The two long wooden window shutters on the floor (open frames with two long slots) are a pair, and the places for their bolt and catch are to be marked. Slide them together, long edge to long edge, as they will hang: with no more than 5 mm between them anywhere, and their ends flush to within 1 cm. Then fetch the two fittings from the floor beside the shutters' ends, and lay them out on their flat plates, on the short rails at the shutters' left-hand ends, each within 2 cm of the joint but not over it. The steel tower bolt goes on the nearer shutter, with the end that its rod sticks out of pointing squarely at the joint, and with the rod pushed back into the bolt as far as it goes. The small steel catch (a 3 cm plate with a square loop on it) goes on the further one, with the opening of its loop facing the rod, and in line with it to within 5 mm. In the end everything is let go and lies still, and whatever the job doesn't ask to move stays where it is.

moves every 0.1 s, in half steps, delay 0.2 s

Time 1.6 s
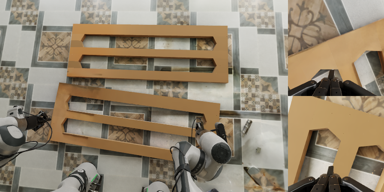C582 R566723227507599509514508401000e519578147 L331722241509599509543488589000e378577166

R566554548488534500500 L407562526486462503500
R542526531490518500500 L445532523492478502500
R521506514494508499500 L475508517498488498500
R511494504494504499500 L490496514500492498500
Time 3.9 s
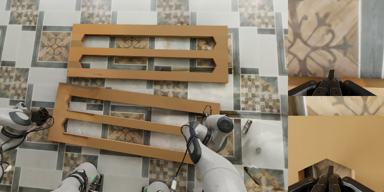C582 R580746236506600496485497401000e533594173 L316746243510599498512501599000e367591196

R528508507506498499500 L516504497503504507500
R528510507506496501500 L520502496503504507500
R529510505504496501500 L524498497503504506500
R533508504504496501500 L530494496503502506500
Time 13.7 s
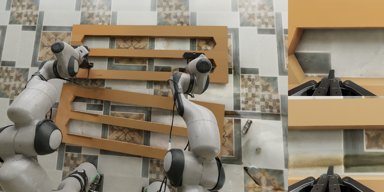C582 R557745325502597524600500494000e535636200 L381747332499600503600501495000e387622226

R495512401490506502500 L493500430496508499500
R495514391490506500500 L492500428496510499500
R494516381488506500500 L492502426496510499500
R493518377488506500500 L490500427496510499500
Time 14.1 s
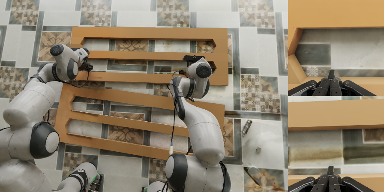C582 R556744320502597526600500492000e536629198 L381747327499600502600501494000e387619224

R492520373488506500500 L490500427496510499500
R492522371488506502500 L490500429498512498500
R494522373488506502500 L491500430498512498500
R494524375486506503500 L493500434498510498500
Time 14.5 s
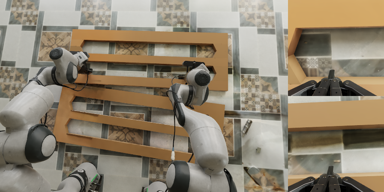C582 R555743311503596526599500489000e536621194 L380747322499600501600501492000e387615222

R496524381486506501500 L493500434496510499500
R494526385486506501500 L493500430495510497500
R494528393486504501500 L492500426493510497500
R500500500500500500500 L500500500500500500500
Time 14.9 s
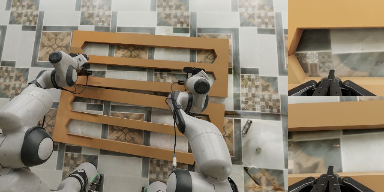C582 R554742302503596526599500487000e535614190 L380747319499600503599501489000e387612221

R500500500 L500500500500500500500
R501500516
R501500516
R501502516
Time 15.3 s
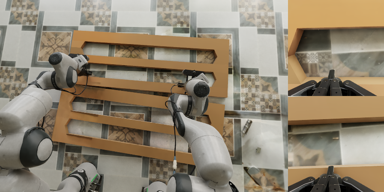C582 R554742299504597525599500487000e535611189 L380747319499600504599501489000e387612220

R504492522498500500500
R509484525496498501500
R537482532486498503500 L500500500498500498500
R562484535478496504500
R557492534480496504500
R568502538481496506500 L502502500
R574514537479496508500 L502504500496500499500
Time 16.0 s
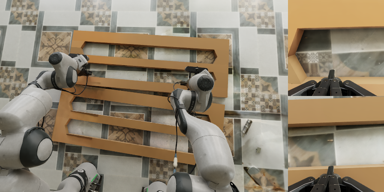C582 R559738300505598518599498487000e535612189 L380746319499600504599502488000e387612220

R564518537481496510500 L502504500
R573522539480494510500 L502504500
R577526540478494510500 L502504500
R564524539481494510500 L502504500
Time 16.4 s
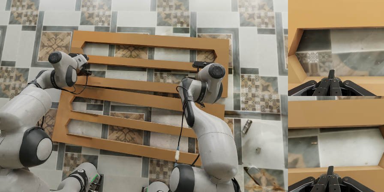C582 R570737302504600507599496487000e538620193 L380746319499600503599501488000e387612221

R554550537492496510500 L502504500498498498500
R542574531498496509500 L502504500
R525574516499496506500
R513560502501496506500 L500502500498498498500
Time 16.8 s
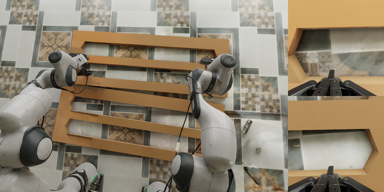C582 R580739303502600497599497489000e541634197 L380746319499600502599501489000e387612221

R501534496501496506500 L500502500
R497512496503498506500 L500500500496500499500
R495502497505498505500 L499500496
R494500491505498505500 L496500491
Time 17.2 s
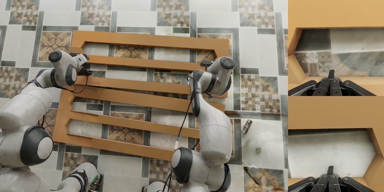C582 R583747302502600495599498489000e542642199 L380747319500600501599500489000e386613221

R491500485503498506500 L495500487
R488498482503498506500 L493500483
R486496480503498506500 L490500478
R486496478503498506500 L489500474
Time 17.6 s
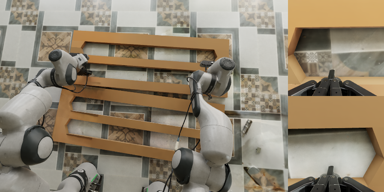C582 R583748302502600496599498489000e542641198 L380747319500600500599500489000e386613221

R483494473 L485500466
R482494469 L482500457
R479494463 L477500455
R475496454501502506500 L475500454500504500500
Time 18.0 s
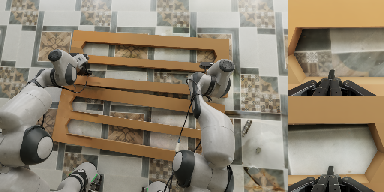C582 R582748300502600497599498490000e543637197 L380747319500600500599500490000e386613221

R472496438499504506500 L473498452
R467498425495508507500 L472498450498508500500
R463500413493508507500 L472496448498510500500
R462502408491510508500 L472496448498510500500
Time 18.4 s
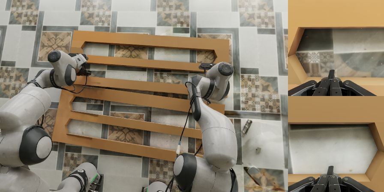C582 R581747300503600501599497490000e543632196 L378747319500600501599500490000e385613221

R466504409491508508500 L475494442496508501500
R469506410489506508500 L477494435496508501500
R474506417489506508500 L479494431496506501500
R477506423491504508500 L480494428496506501500
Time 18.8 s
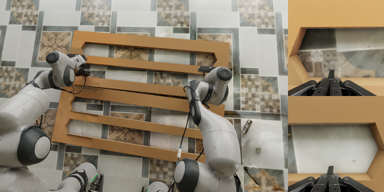C582 R579746295503600502599497488000e542625193 L376748318501600501599500488000e384613221

R481506430491504506500 L481494424496506501500
R481508434491504506500 L483494420494506501500
R482508440491504506500 L483494422494504501500
R486508446493504505500 L485496423492504502500
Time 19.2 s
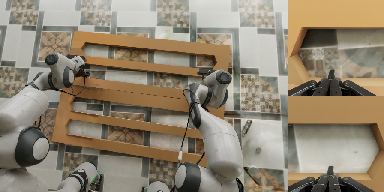C582 R577746291502600501599498487000e542621191 L376748317500600503599500487000e384612220

R491508461491502508500 L491496441492504502500
R494508471491502508500 L495496454490504500500
R498508480489502508500 L500494465490504500500
R502506487489502508500 L501494473490504500500
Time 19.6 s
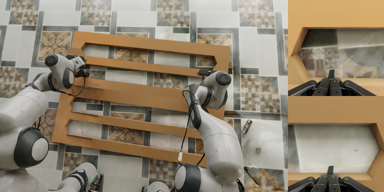C582 R577746290503600501599498487000e542620191 L376747317500600504599500487000e384611220

R503506493491502508500 L504494481492504500500
R504508499491502506500 L506496487492504502500
R505508503493502505500 L505498493494504501500
R504510509495500505500 L506498499494504501500
R505510513497500505500 L509498504
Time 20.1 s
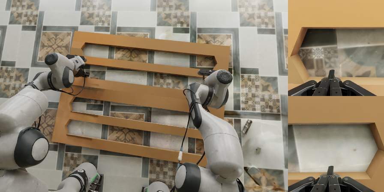C582 R578745290502600499599498486000e542621191 L376747317501600502599500487000e384611220

R505510517 L510498510
R503510518 L509498513
R501508516 L507498513
R499508515 L504498511
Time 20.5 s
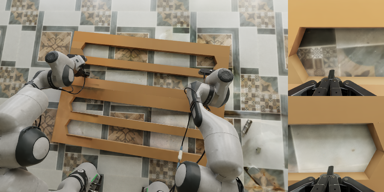C582 R579745290501600498599498485000e542623192 L376747317501600499599499487000e384612221

R496508513 L504496511
R496508511 L504494511
R496508511 L502494510
R498508511 L499496506
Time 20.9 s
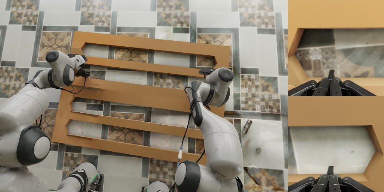C582 R579746291501600498599498485000e543624192 L377747317501600499599499486000e384613221

R500506508 L494498503
R501504504 L492500500
L494502499
L496502499
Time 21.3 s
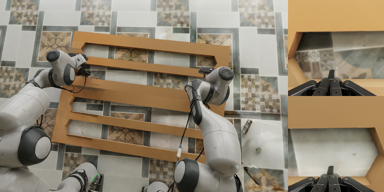C582 R579747292500600497599500486000e542625193 L378747318501600499599499485000e385613221

hold
R500496498
hold
hold
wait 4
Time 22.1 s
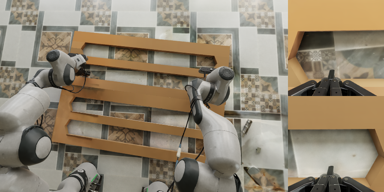C582 R579747292500600498599500486000e543626193 L377747318500600499599500485000e385613221

R500484500 L501486504
R501472504 L501474506
R505446503500502500540 L506450509502498500540
R507426505500502500540 L510426508500494500540
R539410470500508500540 L530400488500468500540
R569402434500514500535 L551382468498442498536
R600424395500516500525 L577388443498424498527
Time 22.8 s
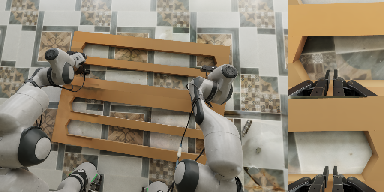C582 R580740293500600497599500485019e543623192 L378742321500600501599500486016e386611220

R615450364500518502515 L595402421495414497519
R616476350500518502505 L611432399495410497510
R611494348502518502500 L621456385495408497500
R607502355504518499500 L621474379497406496500
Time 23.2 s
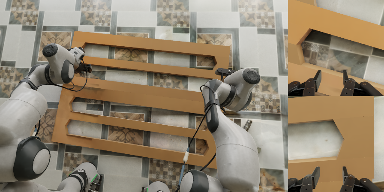C582 R596729282500600497597499477049e546615185 L388728318499600502598501520047e392603214

R604502360504518499500 L622482381499406496500
R604500364506518497500 L601486399502416498500
R605498368506516497500 L582486415504428497500
R607500369506516497500 L546486442504452497500
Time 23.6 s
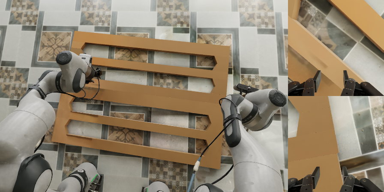C582 R616729260499600496594500467049e552609176 L407726305498600499580502560048e400595205

R608502371506516497500 L520486464504470497500
R609522377506518497500 L502486479503482495500
R608538382506518497500 L495486487503488495500
R590552405506516497500 L498488490503490495500
